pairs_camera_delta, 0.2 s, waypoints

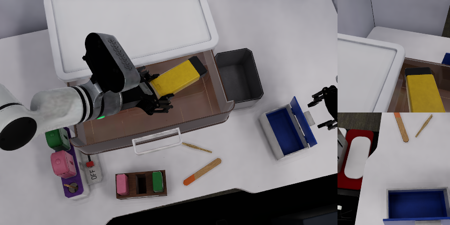R 358 2 859, -31 36 88, -33 -91 26, 49. L -19 -48 714, 58 -17 80, 56 80 -23, 44. Camera 978, 0 -28 -96

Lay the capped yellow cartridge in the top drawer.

R: position x=+0 y=+0 z=+0 rotation rx=-0.1 ry=+0.0 rz=-0.1 grip=+1 | L: position x=-1 y=+4 z=+14 rotation rx=-0.3 ry=+0.0 rz=-0.3 grip=-44
